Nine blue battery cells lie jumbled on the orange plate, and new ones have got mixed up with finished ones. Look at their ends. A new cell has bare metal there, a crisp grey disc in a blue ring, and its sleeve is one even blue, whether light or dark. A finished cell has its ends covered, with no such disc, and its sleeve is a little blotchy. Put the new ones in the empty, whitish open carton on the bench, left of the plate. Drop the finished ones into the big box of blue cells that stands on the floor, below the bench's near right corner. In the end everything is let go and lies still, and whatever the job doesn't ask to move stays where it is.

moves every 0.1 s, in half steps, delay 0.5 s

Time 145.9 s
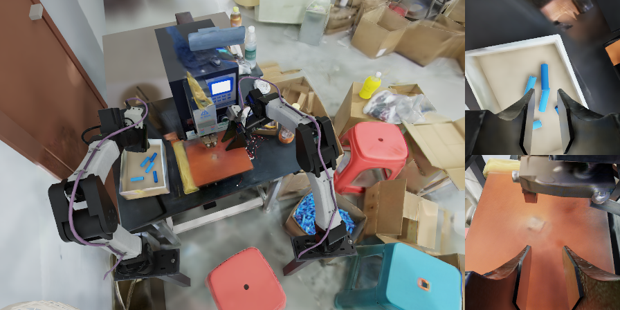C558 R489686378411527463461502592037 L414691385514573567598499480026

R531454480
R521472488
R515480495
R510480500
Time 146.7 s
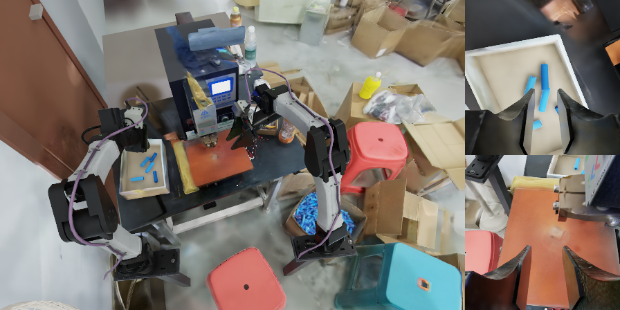C558 R494673371412527461460502592037 L414691385514573567598499480026

R504484501
R502490500
hold
hold
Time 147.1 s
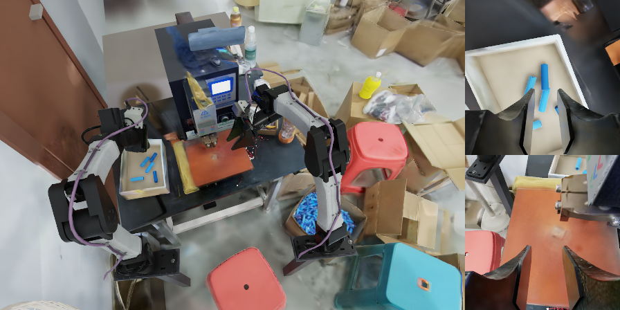C558 R495673371412527462461502592037 L414691385514573567598499480026

hold
hold
hold
hold
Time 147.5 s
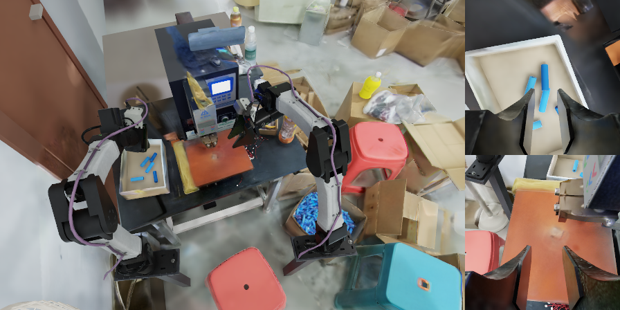C558 R495671371411527462461501592037 L414690385514573567598499480026

hold
hold
hold
hold
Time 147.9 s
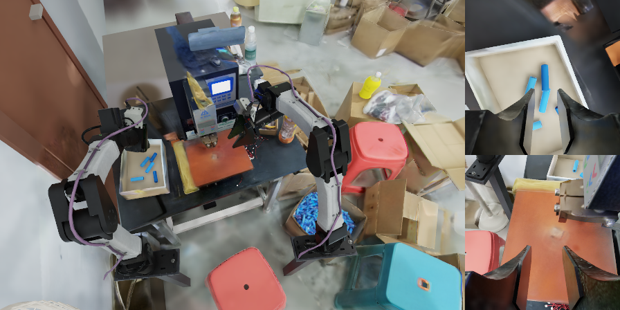C558 R496671371411527462461501592037 L414691385514573567598499480026

hold
hold
hold
hold
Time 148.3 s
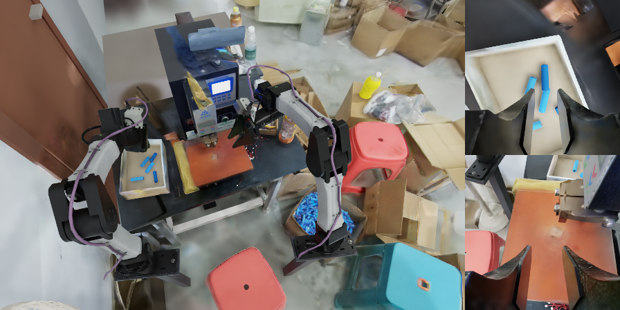C558 R496671371411527462461501592037 L414691385514573567598499480026

hold
hold
hold
hold
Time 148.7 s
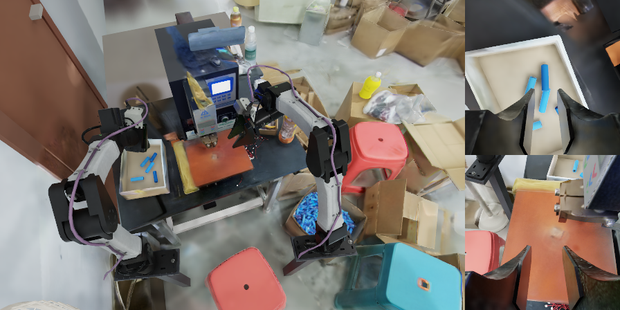C558 R496671371411527462461501592037 L414691385514573567598499480026

done
